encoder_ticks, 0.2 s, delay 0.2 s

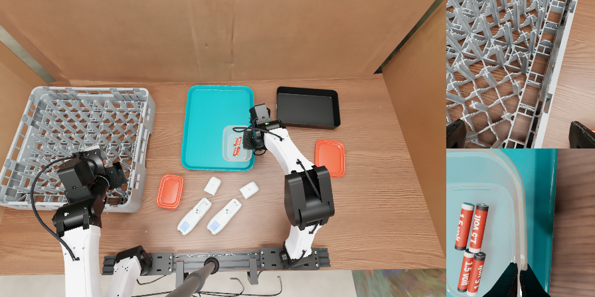R joints 13 114 82 -45 -7 18, 420 -148 66, 24 15 -96, -6 -98 -17, 1. L joints 16 57 54 -43 1 1, 286 325 227, 65 16 -74, 23 -97 -1, 72. Camera 54 -33 945, 37 0 -93, -4 -100 -1
2199,3343,2985,1535,1973,2251,1,2227,2697,2659,1556,2056,2057,72

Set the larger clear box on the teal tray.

2202,3355,2963,1568,1975,2262,0,2227,2697,2659,1556,2056,2057,72
